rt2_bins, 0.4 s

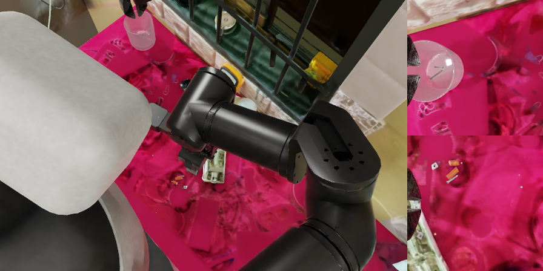R 277 11 55, -1 1 -100, 96 29 0, 8. L 439 435 125, -1 0 -100, -97 26 0, 9. Camera 119 -177 939, 24 25 -94, 73 -69 0

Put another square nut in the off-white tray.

0 143 125 121 128 128 172 255 128 128 128 128 128 128 232
